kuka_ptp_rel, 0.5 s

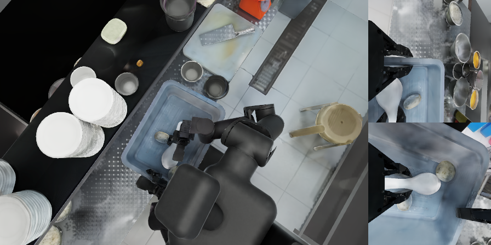R joints 17 -37 33 -126 57 20 68, 216 -103 62, 9 30 -95, 93 32 19, 45. L joints 34 19 -27 -139 39 45 58, 244 106 117, 58 5 -81, 9 -100 0, 30. Camera 149 -95 1260, 8 -12 -99, -83 -56 0

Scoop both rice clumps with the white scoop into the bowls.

R: PTP_REL {A1 -0.12, A2 1.27, A3 1.57, A4 -0.11, A5 1.79, A6 0.77, A7 0.36}
R: GRIP(0.0)
L: GRIP(0.0)
